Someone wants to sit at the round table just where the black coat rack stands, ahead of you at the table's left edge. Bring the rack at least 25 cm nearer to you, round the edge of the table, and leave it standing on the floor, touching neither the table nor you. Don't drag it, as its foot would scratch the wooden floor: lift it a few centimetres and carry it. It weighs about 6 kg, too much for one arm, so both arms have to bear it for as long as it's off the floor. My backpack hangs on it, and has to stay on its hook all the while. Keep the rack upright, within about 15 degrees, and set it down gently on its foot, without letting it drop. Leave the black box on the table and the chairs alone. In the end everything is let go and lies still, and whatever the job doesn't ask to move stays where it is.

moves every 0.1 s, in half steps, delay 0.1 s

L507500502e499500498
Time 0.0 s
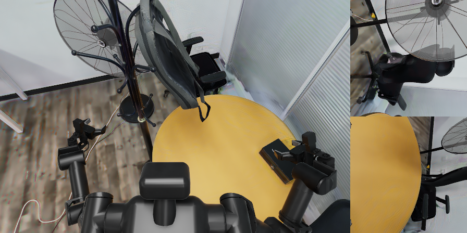C557 R623738362460559570589504546107e599744269 L384765421538527588591502460107e394755292

L525496509505500504500e498500494
L554494517509500508500e494500489
L584498516513502510500e492500483
L609500509515504509500e490500477
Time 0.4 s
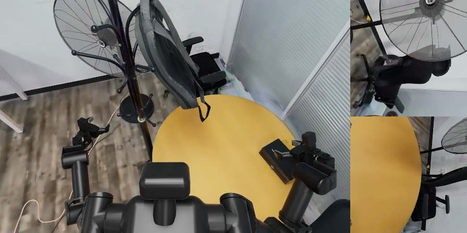C557 R623738362460559570589504546107e599744269 L393763425536522591592509461107e393755291

L626508499512502503500e490498475
L633512485512502499500e489498473
L636522470509502493500e488498471
L626528457506500488500e488496471
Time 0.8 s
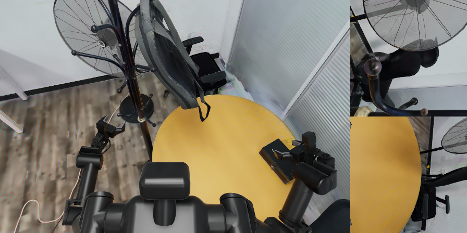C557 R623738362460559570589504546107e599744269 L417763423535512593593511464107e391754286

L610534450501498484500e489496473
L589532448496498485500e490496475
L566530454496498488500e492496481
L538518471497500492500e495498486
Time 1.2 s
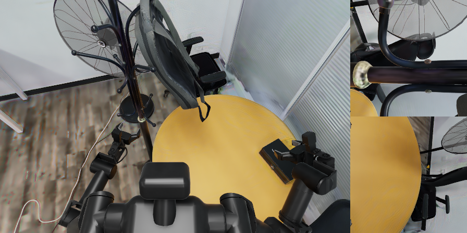C557 R623738362460559570589504546107e599744269 L435768414533508594594501467107e389754282

L516512485e498498494
L502502496
hold
hold
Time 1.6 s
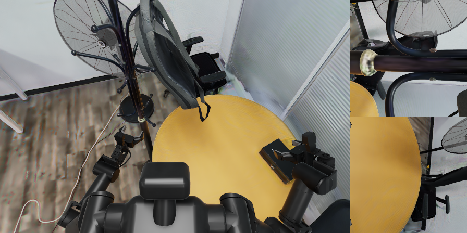C557 R623738362460559570589504546107e599744269 L437769413534509594594500466107e389754281

hold
R498498504e501500502
R491496512503498498500e501500504
R482490526506494495500e500500510
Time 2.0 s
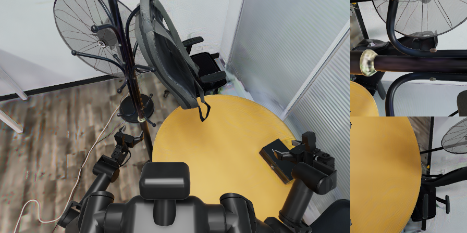C557 R623738363460559571588504547107e599744270 L437769413534509594594500466107e389753280

R471482541511492494500e501500517
R458474553515490493500e503498523
R447468562517488492500e502498526
R434460569518486491500e503496533
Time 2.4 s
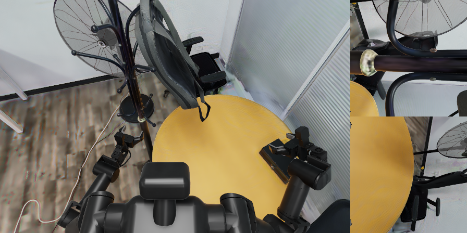C557 R615734373458554573585496552107e599744274 L437769413534509594594500466107e389753280

R422450576523484490500e504494538
R409442578525482490500e504494540
R396434578528482491500e503492543
R383426574531480494500e502490544
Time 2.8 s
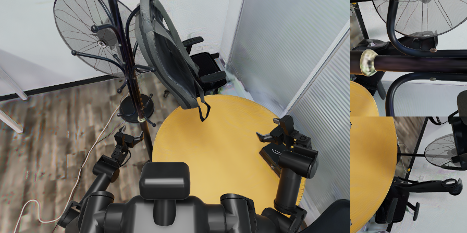C557 R598723389453543577579480559107e599743281 L437769413534509594594500466107e389753280

R369420566532480495500e503488546
R360414558533480497500e501486547
R350408546534478501500e502484549
R347406531534480504500e502480549
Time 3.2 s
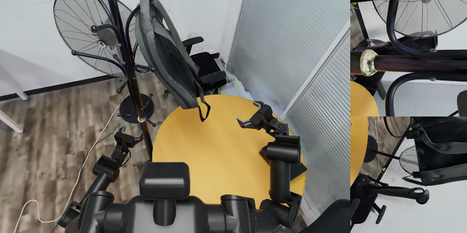C557 R570706401443525578570466562107e600740290 L437769413534509594594500466107e389753280

R343408516531480507500e501478547
R340410500527480509500e501476550
R343414488526480510500e501472547
R347420472523480513500e502470544
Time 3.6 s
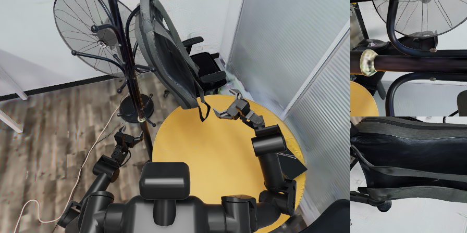C557 R538688403432504573565458563107e600736299 L437769413534509594594500466107e389753280

R356430462517482515500e500470543
R366438452512484516500e501468540
R375448447508484517500e501466537
R387462443504486518500e501466534
